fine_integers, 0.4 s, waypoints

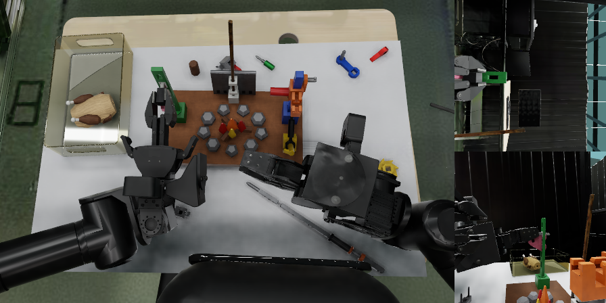R 304 12 196, 31 95 1, 2 0 -100, 18. L 425 167 184, 97 -1 24, -1 -100 0, 12. Camera 137 8 821, 29 6 -96, 1 -100 -6
30418,1225,19559,-15535,2320,-2555,1841,42537,16694,18385,19320,-18,24656,1228

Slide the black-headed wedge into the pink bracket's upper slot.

30428,1228,19547,-15543,2313,-2555,1832,42377,16773,18362,19336,-25,24672,0
